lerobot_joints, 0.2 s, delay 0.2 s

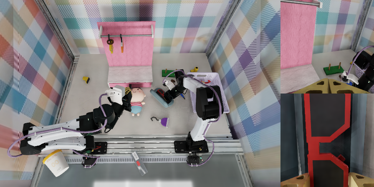R joints 9 105 66 -46 -23 -29, 326 -193 43, 3 39 -92, 62 -73 -29, 33. L joints -77 53 50 1 -52 -10, 192 54 373, 90 -44 -3, -43 -89 16, 0. Camera -161 1 954, 50 0 -87, -1 -100 -1
{"right_j1.pos": 8.9, "right_j2.pos": 104.9, "right_j3.pos": 66.2, "right_j4.pos": -45.6, "right_j5.pos": -22.8, "right_j6.pos": -29.2, "right_grip.pos": 36, "left_j1.pos": -77.1, "left_j2.pos": 53.0, "left_j3.pos": 50.0, "left_j4.pos": 0.8, "left_j5.pos": -51.6, "left_j6.pos": -10.0, "left_grip.pos": 0}

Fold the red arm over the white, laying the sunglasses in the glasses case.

{"right_j1.pos": 9.1, "right_j2.pos": 104.9, "right_j3.pos": 66.2, "right_j4.pos": -45.6, "right_j5.pos": -22.8, "right_j6.pos": -29.2, "right_grip.pos": 52, "left_j1.pos": -77.1, "left_j2.pos": 53.0, "left_j3.pos": 50.0, "left_j4.pos": 0.8, "left_j5.pos": -51.6, "left_j6.pos": -10.0, "left_grip.pos": 0}
